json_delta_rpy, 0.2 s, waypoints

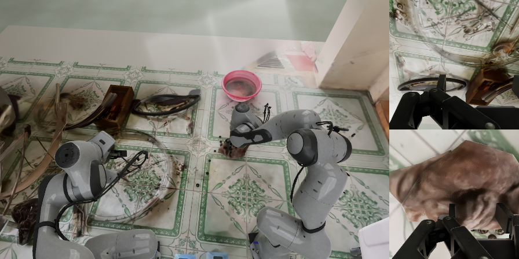R 562 -231 40, 1 0 -100, -53 85 0, 58. L 351 363 392, 47 -2 -88, 1 100 -1, 88. Camera -125 32 1241, 56 -2 -83, -8 -100 -2

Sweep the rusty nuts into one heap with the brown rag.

{"right": {"position": {"x": -65.7, "y": 5.2, "z": -13.4}, "rotation": {"roll": 0.5, "pitch": 0.5, "yaw": 0.7}, "grip": 0.65}}
